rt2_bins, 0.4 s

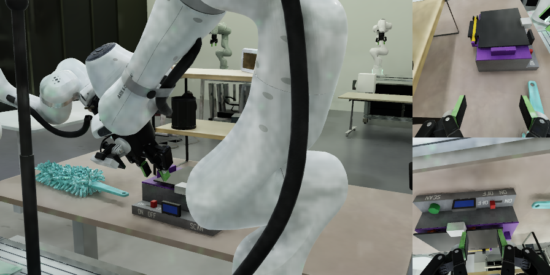R 238 -27 126, 49 -3 -87, 7 100 1, 52. L 415 179 148, -5 -78 -62, -100 7 0, 86. Camera -639 -652 458, 85 47 -22, 49 -87 0

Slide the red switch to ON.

0 127 133 125 128 136 128 101 128 128 128 128 128 128 1
